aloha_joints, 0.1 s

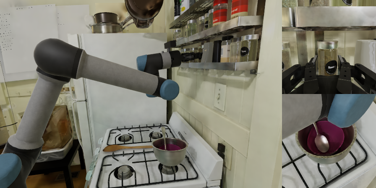R joints -185 -62 82 -206 -101 -1, 800 17 538, 95 -28 11, -28 -96 0, 39. Camera 262 -520 517, 38 90 -22, 92 -40 -4
[-3.226, -1.083, 1.426, -3.598, -1.767, -0.024, 0.46]

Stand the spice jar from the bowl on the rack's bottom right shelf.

[-3.224, -1.088, 1.430, -3.596, -1.767, -0.024, 0.07]
